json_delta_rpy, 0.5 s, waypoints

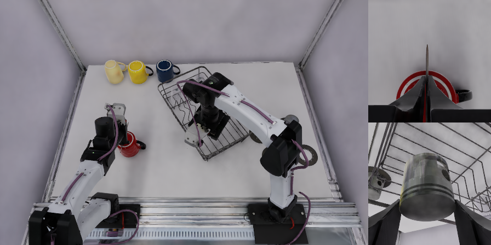R 288 -73 190, 0 -1 -100, 52 86 -1, 59. L 301 271 122, 85 -9 -52, -11 -99 -2, 2. Camera -156 7 954, 51 3 -86, 0 -100 -3

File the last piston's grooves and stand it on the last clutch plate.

{"right": {"position": {"x": -0.1, "y": -0.1, "z": -0.1}, "grip": 0.21}, "left": {"position": {"x": -1.0, "y": 2.1, "z": -20.7}, "rotation": {"roll": -0.8, "pitch": 1.3, "yaw": 0.8}, "grip": 0.00}}
